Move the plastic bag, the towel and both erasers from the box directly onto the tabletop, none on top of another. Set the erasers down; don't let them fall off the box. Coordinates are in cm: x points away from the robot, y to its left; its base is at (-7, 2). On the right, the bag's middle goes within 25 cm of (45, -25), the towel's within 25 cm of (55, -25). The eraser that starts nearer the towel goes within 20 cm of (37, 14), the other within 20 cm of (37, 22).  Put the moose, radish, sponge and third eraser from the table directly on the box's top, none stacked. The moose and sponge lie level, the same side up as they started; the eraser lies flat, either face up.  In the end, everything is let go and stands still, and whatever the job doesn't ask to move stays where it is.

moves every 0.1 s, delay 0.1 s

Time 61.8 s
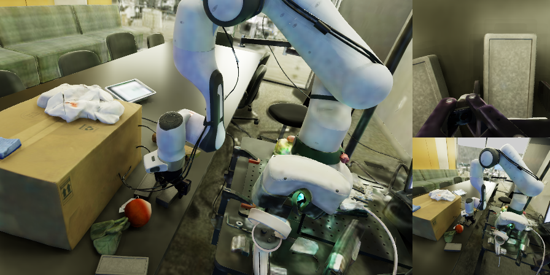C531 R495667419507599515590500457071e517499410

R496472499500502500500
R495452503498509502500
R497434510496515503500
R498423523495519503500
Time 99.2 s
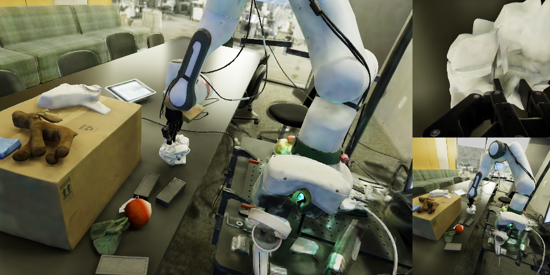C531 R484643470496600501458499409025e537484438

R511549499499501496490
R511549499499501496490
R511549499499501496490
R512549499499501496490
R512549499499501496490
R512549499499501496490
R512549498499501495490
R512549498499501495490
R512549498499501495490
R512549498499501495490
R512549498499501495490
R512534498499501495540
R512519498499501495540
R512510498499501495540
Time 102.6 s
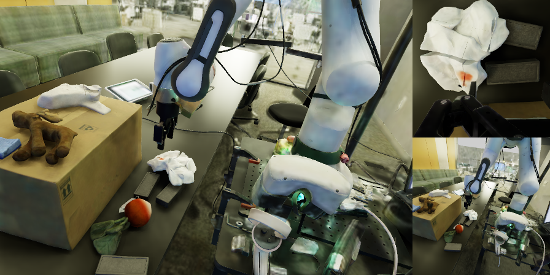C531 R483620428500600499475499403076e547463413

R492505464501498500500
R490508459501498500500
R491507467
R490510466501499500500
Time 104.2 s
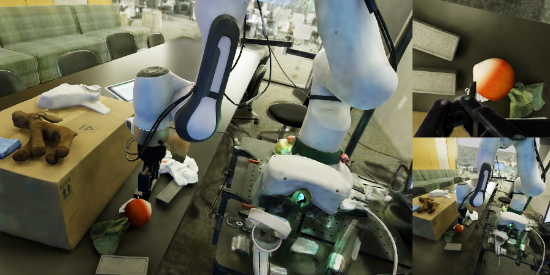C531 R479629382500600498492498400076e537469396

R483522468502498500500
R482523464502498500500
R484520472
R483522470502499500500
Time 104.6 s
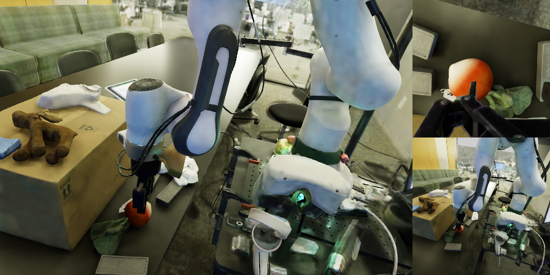C531 R478633371500600498496498400076e533472390

R483523468502498500500
R483522472503498500500
R484523469503498500500
R484524470503498500500
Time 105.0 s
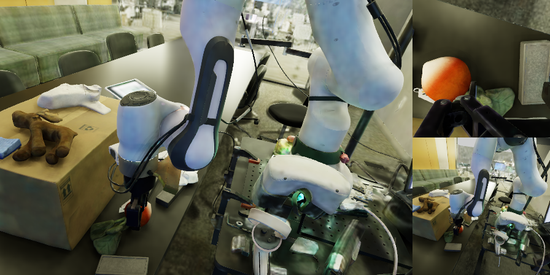C531 R476637361500600498500498400076e530476385

R485520478
R486520480
R486519483503500500500
R487517486503500500500
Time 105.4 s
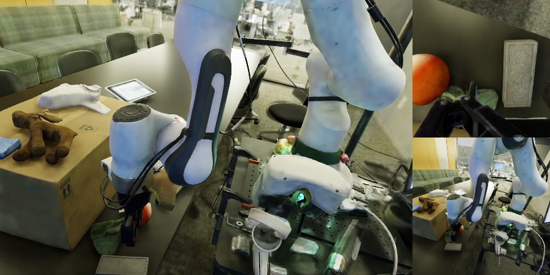C531 R475640353500600497502497400076e528480381

R488516487503500500500
R488515489503500499500
R489514491503500499500
R489513493504501499500
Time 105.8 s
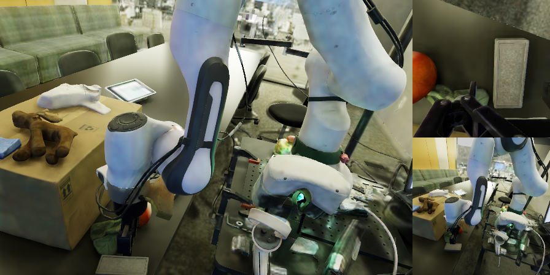C531 R474643348499600497504497400076e527483378

R491513493504501499500
R491513492504501499500
R492513493504501499500
R492512495504501499500
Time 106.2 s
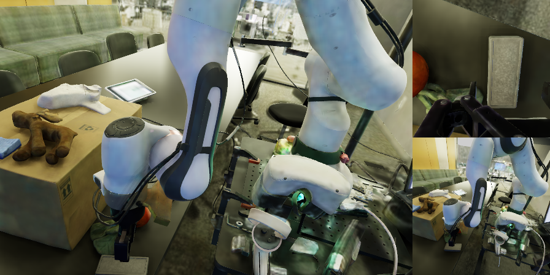C531 R473644346499600497505497400076e526485377

R492511498504501499500
R492509500504502499500
R492508502504502499500
R492508502504502499500
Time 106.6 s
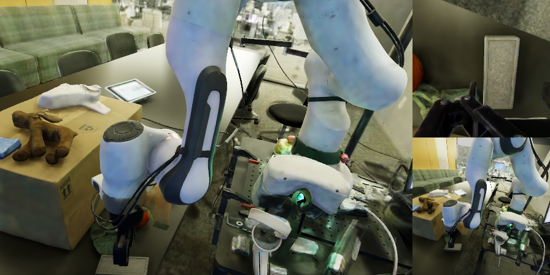C531 R473645344499600497506497400076e526486376

R493508502504502499500
R493508502504502499500
R494507501503501499500
R496505500
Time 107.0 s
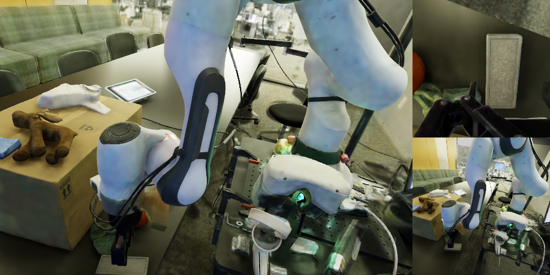C531 R472646345500600499504499400076e526487375

R498503500
hold
hold
R501498501
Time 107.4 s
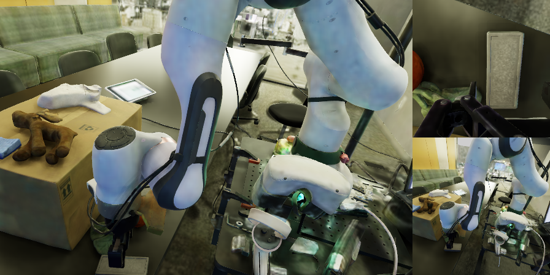C531 R471647344500600500504500400076e525488374

R501498501
R501498500
R501498500
R501498500
R501498501
R501498501
R501498500
R501498500
R501498501
R501498501
R501498500
R501498501
R501499501
R502499501
R502499501
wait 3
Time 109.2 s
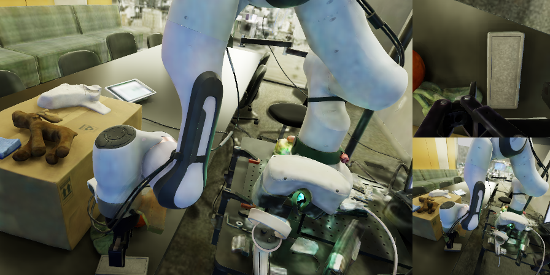C531 R471647345500600500504500400076e525488374

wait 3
R499510498
R498520496
R498530496
R496538496
R493534495
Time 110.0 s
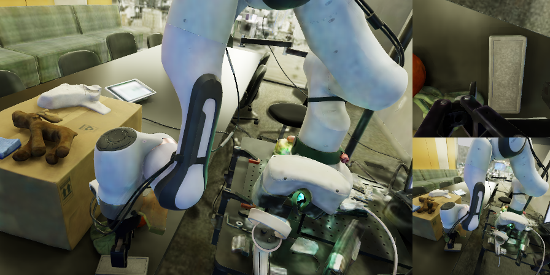C531 R473649345501600501504501400076e524489374

R491533494
R490531495
R489527495
R489526496
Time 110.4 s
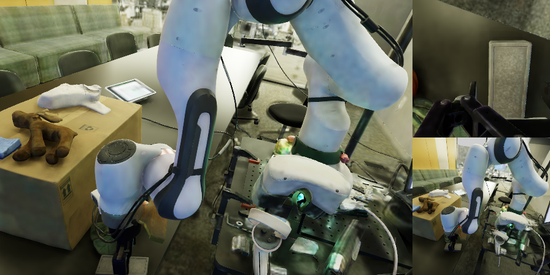C531 R473656345503600500504500400076e522495373

R489524496500499503500
R490523497500499503500
R490520497500499503500
R490520498500499503500
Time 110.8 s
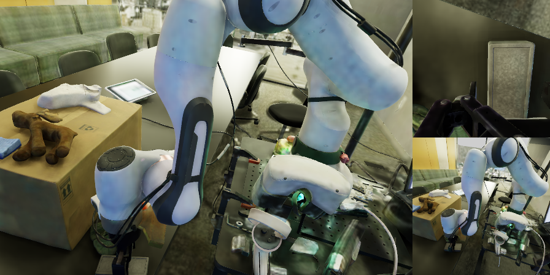C531 R473660345503600500504500400076e520498372

R490520498500499503500
R490521498500499503500
R491519498501499503500
R491516498501499503500
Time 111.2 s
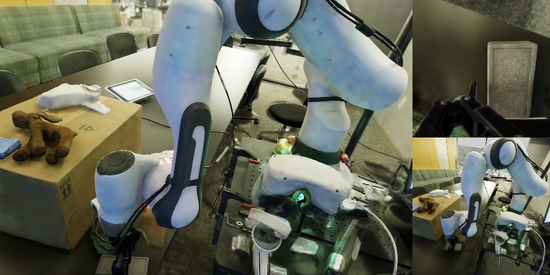C531 R473662344503600500503500400076e520500372

R491513498501499503500
R491512498500499503500
R491511498500499503500
R493511498
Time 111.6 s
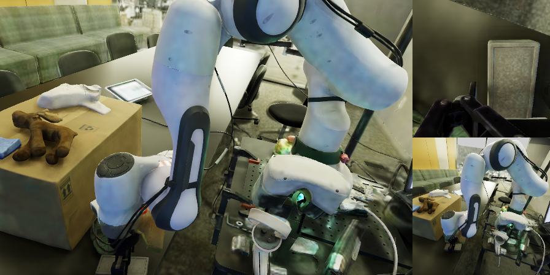C531 R472663344502600500504500400076e519502372

R496508499
R497505499
hold
hold
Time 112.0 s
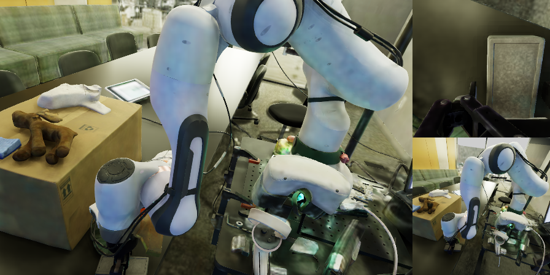C531 R471666344500600500505500400076e519504370

R500497501
R501497501
R502498500
R502498500
R502498500
R502498500
R502498500
R502498500
R502498500
R502498500
R502498500
R502498500
R502498500
R502498500
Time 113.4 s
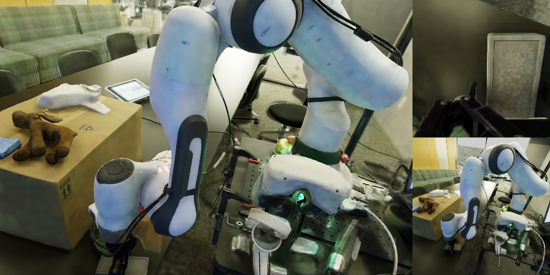C531 R470666344500600500505500400076e519504370

R501498500
hold
hold
hold
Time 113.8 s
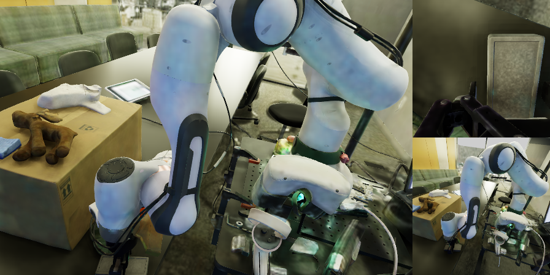C531 R471666344500600500504500400076e519504370

hold
hold
R500501500500500500460
R500501500500500500460
R500501500500500500460
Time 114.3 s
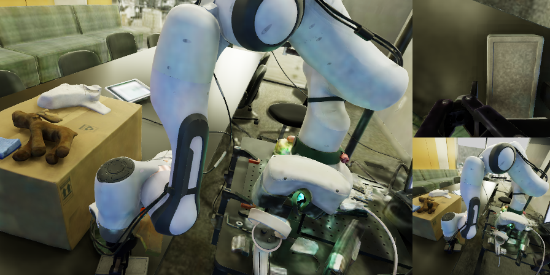C531 R471666344500600500504500400069e519504370

R500501500500500500460
R500501500500500500460
R500501500500500500460
R500501500500500500460
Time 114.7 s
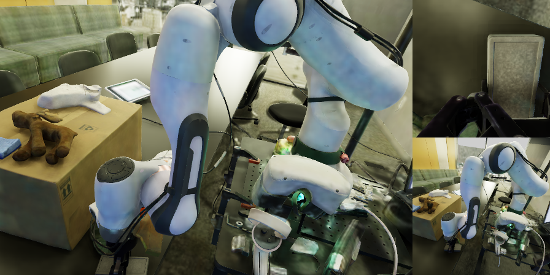C531 R471666344500600500504500400053e519504370

R500501500500500500460
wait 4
R500487500
R501474500
R502451502500501500490
R503431504501502500490
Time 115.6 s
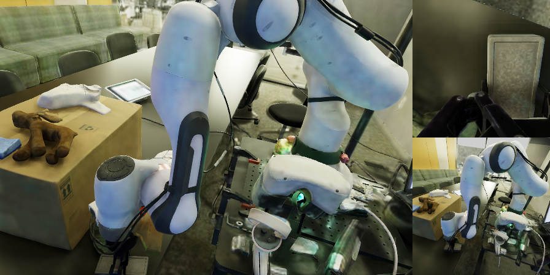C531 R470663344500600500504500400053e520501371

R504417509501503499490
R505410513501504499490
R505410518501504499490
R504412522501503499490
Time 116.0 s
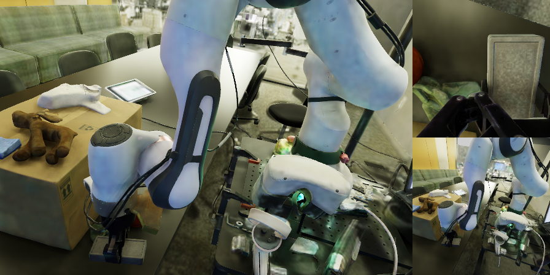C531 R469643345499600500501500400053e527486375

R502415526500502499490
R499418528500502499490
R495421533500502499490
R492423535500502499490
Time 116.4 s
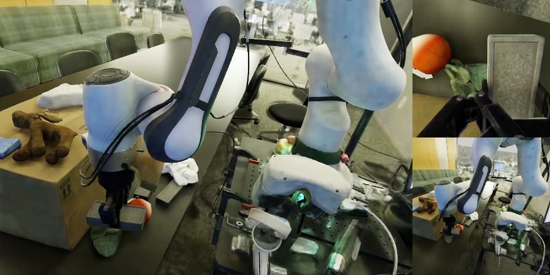C531 R467619351500600500497500400053e538470382

R488427538500502500490
R484430540500502500490
R480435543
R476439545500502500490
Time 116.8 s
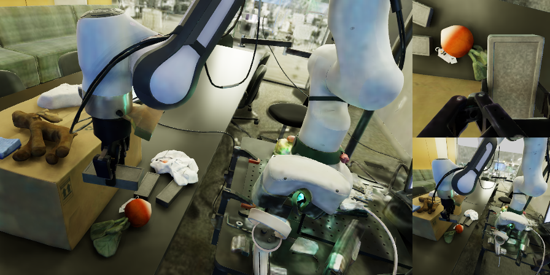C531 R462598363500600500493500400053e549460389

R469444549
R464449552500502500490
R464461549
R465471544500502499490
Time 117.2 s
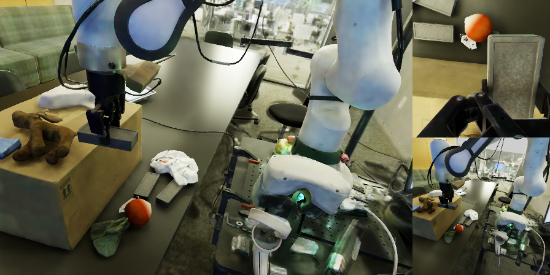C531 R454582378499600500490500400053e555456393

R467479540
R473487527
R470493528500501499490
R468497531
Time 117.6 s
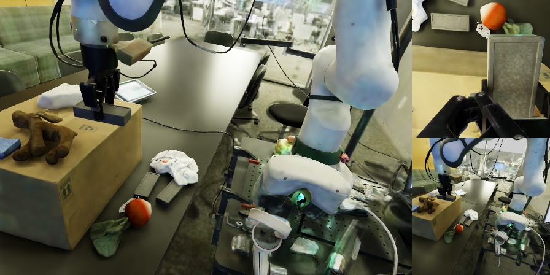C531 R448575390500600501488500401053e554457396

R464499537499501500490
R468500531
R467506532500501499490
R467510532
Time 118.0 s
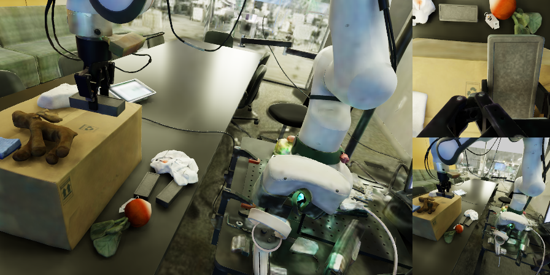C531 R440574400499600500486500401053e549460398

R464514535500501499490
R469512529
R470519528
R470525527500501500490
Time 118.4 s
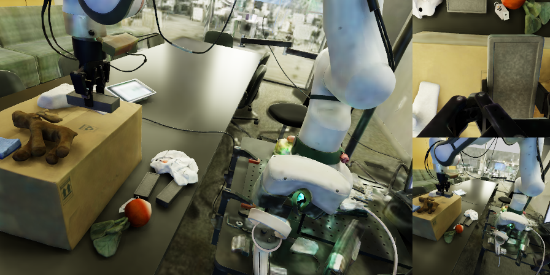C531 R435577408500600500484500401053e543464401

R472525523
R474531521
R475534518500500501490
R477527514
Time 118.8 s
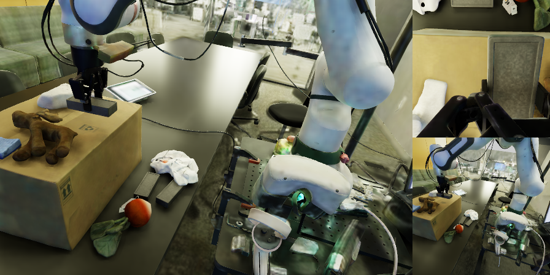C531 R431584414501600499483500402053e537469403

R479527511
R481524509501500502490
R483520508
R484519507
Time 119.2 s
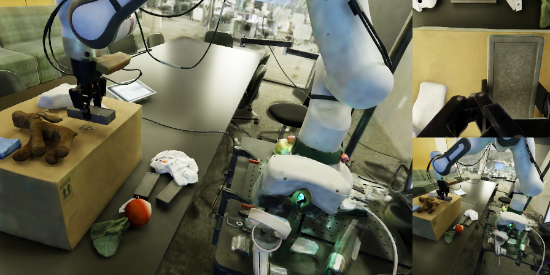C531 R429592416502600499482499402053e533473404

R485517506
R486515506
R486513506
R487512506
